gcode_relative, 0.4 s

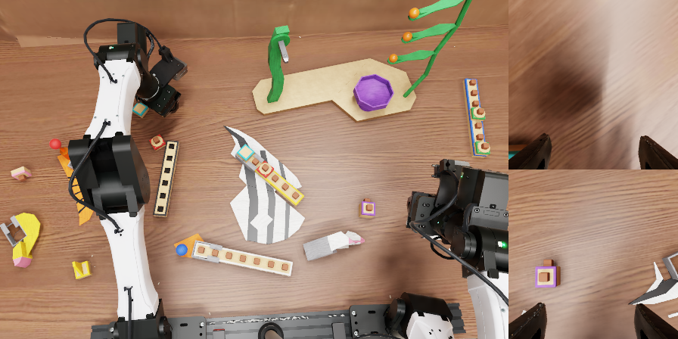R 212 -295 175, 48 -9 -87, -18 -98 0, 57. L 540 242 55, 18 -16 -97, -63 -78 1, 57. Camera 44 46 888, 34 -2 -94, -6 -100 0

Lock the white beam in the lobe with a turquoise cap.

T1 G91 G1 X0.0 Y0.0 Z0.0 A0.0 B0.0 C0.0 S57.1
T2 G91 G1 X9.0 Y40.8 Z3.3 A-1.1 B-1.5 C3.5 S55.9
